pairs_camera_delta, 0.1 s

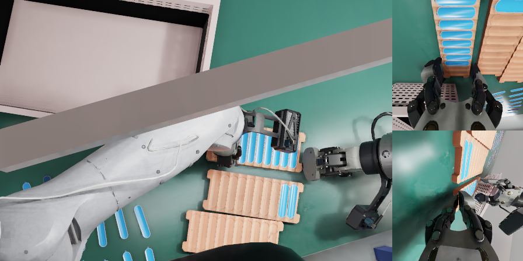R 200 65 1169, -81 15 57, -58 -9 -81, 0. L 70 24 1162, 21 19 96, -13 98 -17, 63. Camera 1186, 0 -16 -99

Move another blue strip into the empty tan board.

R: position x=+0 y=+0 z=+0 rotation rx=+0.0 ry=+0.1 rz=+0.0 | L: position x=-1 y=-3 z=-1 rotation rx=+0.5 ry=-0.3 rz=+0.3
